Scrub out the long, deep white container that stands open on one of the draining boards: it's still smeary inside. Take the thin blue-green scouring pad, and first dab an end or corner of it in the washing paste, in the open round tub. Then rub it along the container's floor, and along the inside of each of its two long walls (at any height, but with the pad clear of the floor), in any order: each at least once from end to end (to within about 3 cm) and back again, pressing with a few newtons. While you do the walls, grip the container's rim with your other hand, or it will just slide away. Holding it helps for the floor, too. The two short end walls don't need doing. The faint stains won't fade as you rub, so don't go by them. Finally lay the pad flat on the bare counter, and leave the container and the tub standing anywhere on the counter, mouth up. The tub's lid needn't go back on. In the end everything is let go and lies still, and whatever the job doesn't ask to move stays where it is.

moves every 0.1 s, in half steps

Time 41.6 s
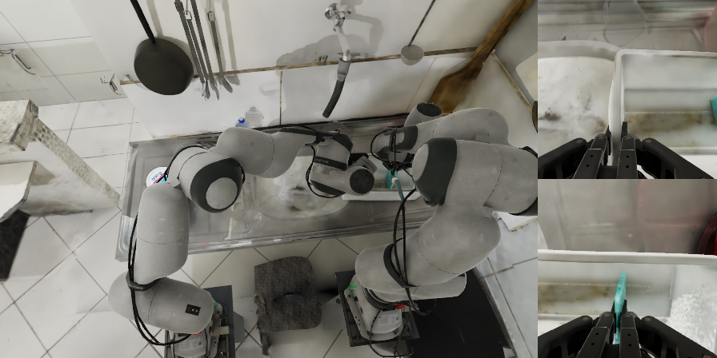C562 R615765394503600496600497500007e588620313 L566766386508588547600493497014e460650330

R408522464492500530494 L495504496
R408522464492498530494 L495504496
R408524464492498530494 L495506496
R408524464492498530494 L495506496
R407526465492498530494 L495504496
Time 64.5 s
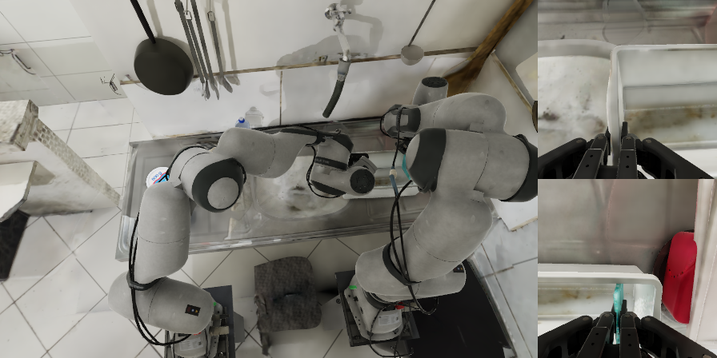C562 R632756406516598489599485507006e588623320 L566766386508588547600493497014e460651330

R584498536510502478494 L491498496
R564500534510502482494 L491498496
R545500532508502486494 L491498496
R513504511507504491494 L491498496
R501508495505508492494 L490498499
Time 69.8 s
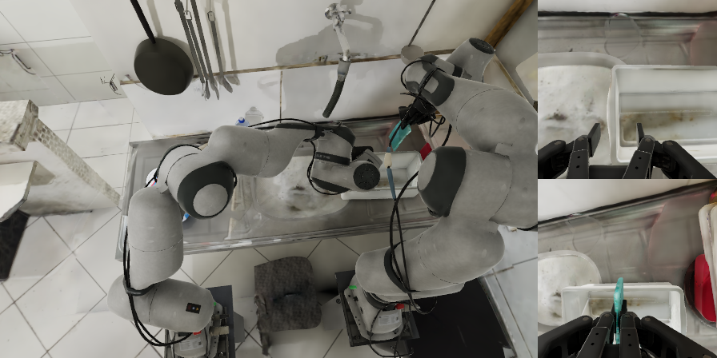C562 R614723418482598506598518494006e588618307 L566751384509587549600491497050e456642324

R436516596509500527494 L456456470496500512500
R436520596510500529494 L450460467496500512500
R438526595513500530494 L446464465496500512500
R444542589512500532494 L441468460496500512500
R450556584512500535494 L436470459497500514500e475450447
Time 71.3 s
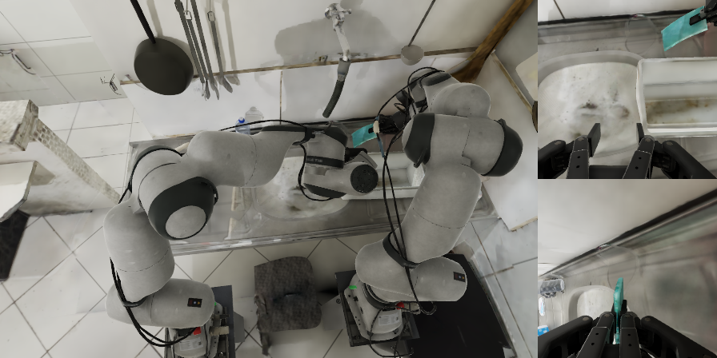C562 R599759440435574517574567492006e597639342 L554741375502588547600499497050e450630312

R485550525508496525494
R485540525508496521494
R484532524509496518494
R485524521508496516494
R486518520508496514494
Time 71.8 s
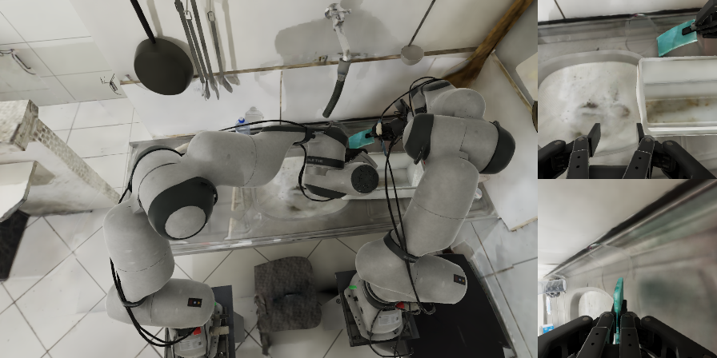C562 R598771441428567517567574493006e602648348 L553741374501588547600500497050e450630312

R488512519506498510494
R488508519506498510494
R487506517507498508494
R486506515507498508494
R488508514507498508494
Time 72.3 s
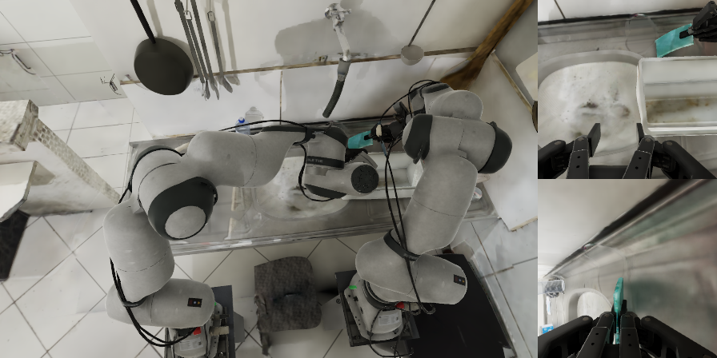C562 R598774441427566517566574493006e603650350 L553741374501588547600500497050e450630312

R488504514507498508494
R490500515507498508494
R489500513506498506494
R489498513506498506494
R489498513506498506494
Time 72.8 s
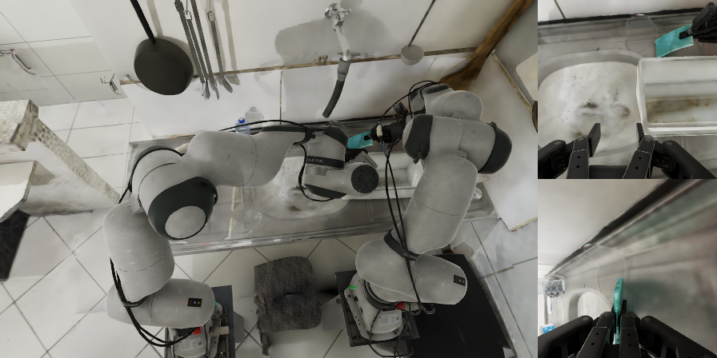C562 R598775441427566517566575493006e603651351 L553741374501588547600500497050e450630312

R489498513506498506494
R491500512505498504494
R492498507
R496498505
R497496502
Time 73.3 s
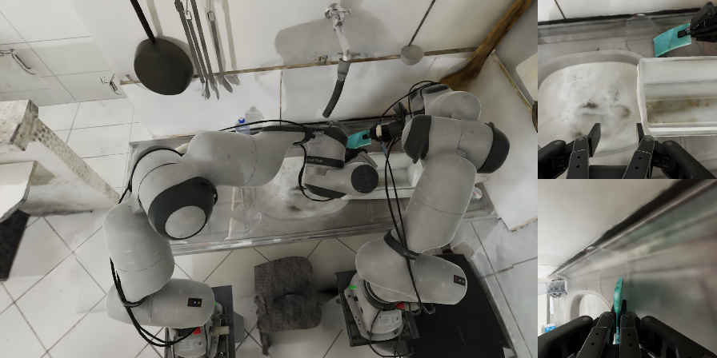C562 R597775443425564518564577496006e604653352 L553741374501588547600500497050e450630312

R497496499
R499496498
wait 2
R501498497
R501498497
R501498497
R501498497
R501498497
R501496497
R501496497
R499498498
R499500498
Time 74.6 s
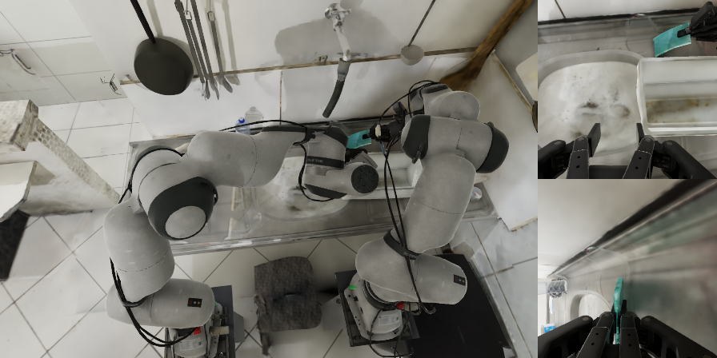C562 R597775443425564518564576496006e603653352 L553741374501588547600500498050e450630312

R499500498500500500540
R499500498500500500540
R499500498500500500540
R499500498500500500540
R499500498500500500540
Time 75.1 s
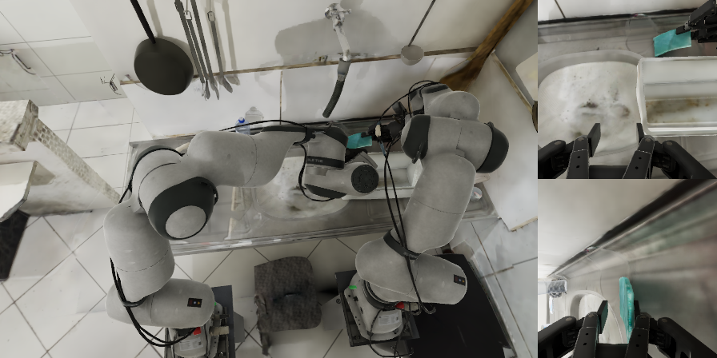C562 R597775443425564518564576496040e603653352 L554741374501588547600500498050e450630312

R499500498500500500540
R499500498500500500536
R499500498500500500527
R499500498500500500519
R499500498500500500510
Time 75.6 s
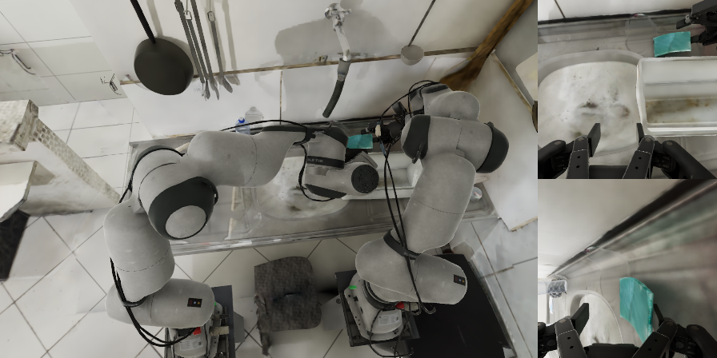C562 R597775443425564518564576496080e603653352 L554741374501588547600500498050e450630312

hold
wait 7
R516500500
R534502498
R552498497
R565494496
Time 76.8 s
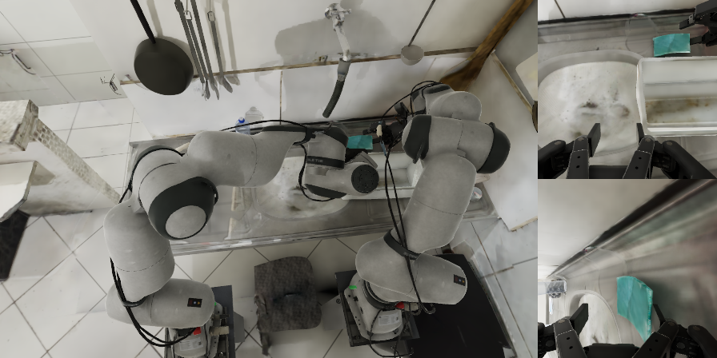C562 R600775443426564519564576495081e604652351 L554741374501588547600500498050e450630312

R575478497
R580466497
R572438499499496487500
R560414499496496474500
R539388500494496462500
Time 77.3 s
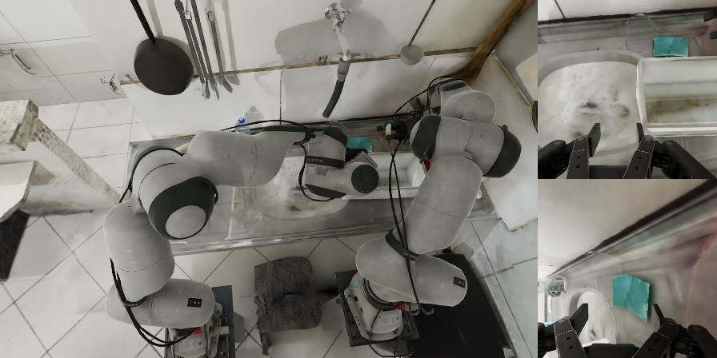C562 R612765442429567520568573497081e606649348 L554741374501588547600500498050e450630312

R523372500492498451500
R510408497492502460500
R502450492494502474500
R504492488493504485500
R515520486495504491500
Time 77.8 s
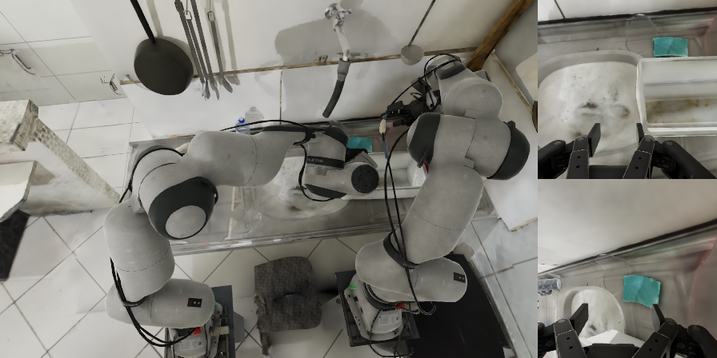C562 R612748443440578518579562498081e599638340 L554741374501588547600500498050e450630312

R522528489495504491500
R519522496496504493500
R514512501497502495500
R509506507
R504502507
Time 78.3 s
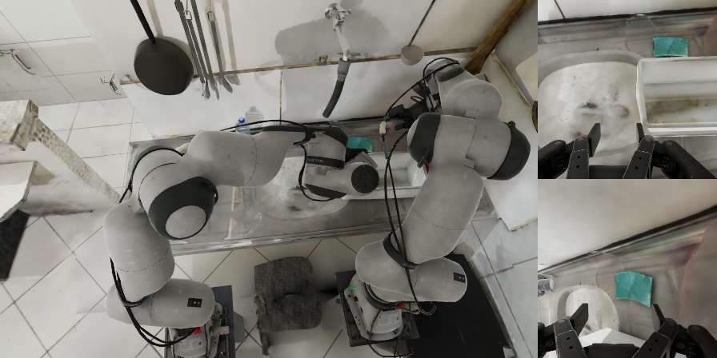C562 R614751441442580518580559495081e599638340 L554741374501588547600500498050e450630312

R502502508
R502500508
R501500509
R500500507
R499502505
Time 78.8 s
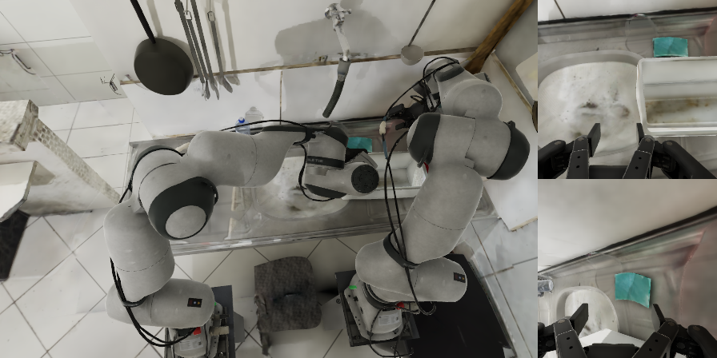C562 R615751442443580518581559494081e599638340 L554741374501588547600500498050e450630312

hold
hold
hold
hold
hold
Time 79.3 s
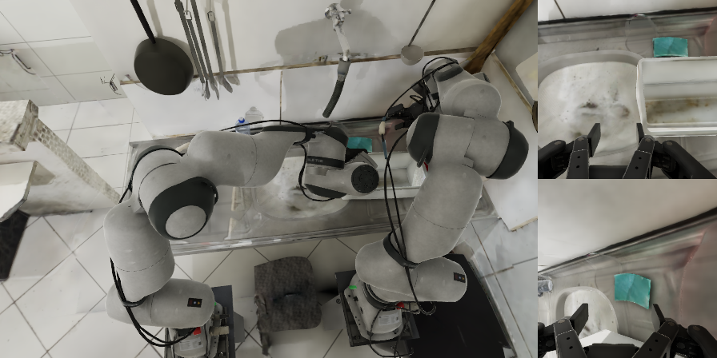C562 R615752442443580518581559495081e599639341 L554741374501588547600500498050e450630312

hold
hold
hold
hold
hold
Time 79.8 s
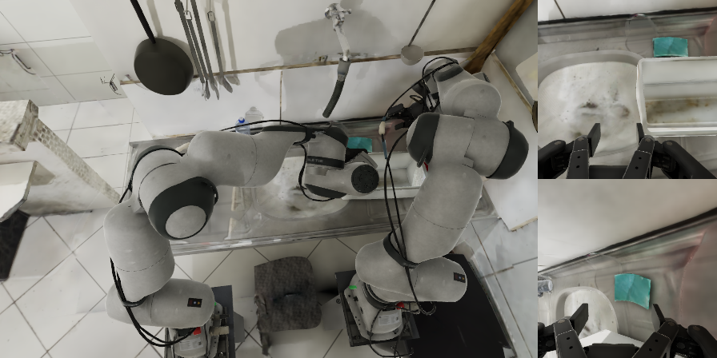C562 R615752442443580518581559495081e599639341 L554741374501588547600500498050e450630312

hold
hold
hold
hold
hold
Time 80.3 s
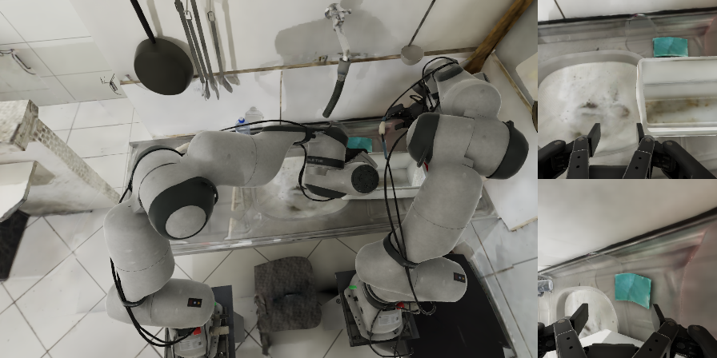C562 R614752442443580517581559495081e599639341 L554741374501588547600500497050e450630312

done
